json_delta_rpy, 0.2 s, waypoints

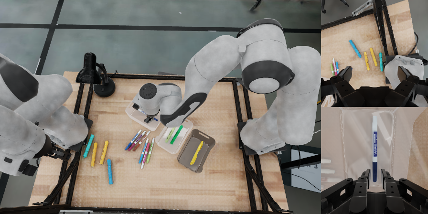R 102 61 44, 9 -5 -99, 86 -49 10, 21. L -173 383 351, -1 0 -100, 28 96 0, 85. Camera -305 37 1043, 42 -1 -91, 2 -100 2

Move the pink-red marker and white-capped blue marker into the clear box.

{"right": {"position": {"x": -2.2, "y": -0.5, "z": 29.4}, "rotation": {"roll": 0.0, "pitch": 0.1, "yaw": 0.0}, "grip": 0.25}, "left": {"position": {"x": -0.1, "y": 0.3, "z": 0.0}, "rotation": {"roll": 0.1, "pitch": 0.0, "yaw": 0.0}}}
